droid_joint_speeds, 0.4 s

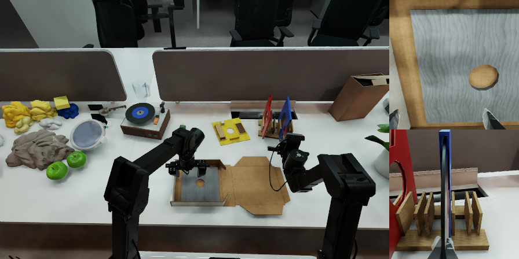R joints 2 124 46 70 15 1, 518 -315 90, 98 -19 -11, -19 -98 0, 3. L joints -28 113 90 -65 -1 -28, 332 123 75, -1 -1 -100, 0 -100 1, 69. Camera -66 76 819, 66 3 -75, 2 -100 -2

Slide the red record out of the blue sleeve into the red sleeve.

[0.00, -0.01, -0.03, 0.02, 0.00, 0.00, 1.00, 0.00, 0.00, 0.00, 0.00, 0.00, 0.00, 0.19]
